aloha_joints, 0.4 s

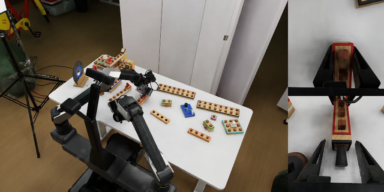R joints 63 143 -70 -30 -58 39, 344 40 20, 94 -3 -34, -3 -100 0, 51. L joints -37 153 -130 42 16 -32, 474 36 23, 50 -2 -86, -3 -100 1, 31. Camera -457 -517 1042, 61 38 -69, 53 -85 0
[-0.642, 2.672, -2.261, 0.739, 0.276, -0.555, 0.33, 1.103, 2.501, -1.217, -0.518, -1.006, 0.675, 0.54]

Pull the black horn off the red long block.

[-0.642, 2.672, -2.261, 0.739, 0.276, -0.555, 0.00, 1.085, 2.510, -1.229, -0.527, -0.991, 0.661, 0.55]
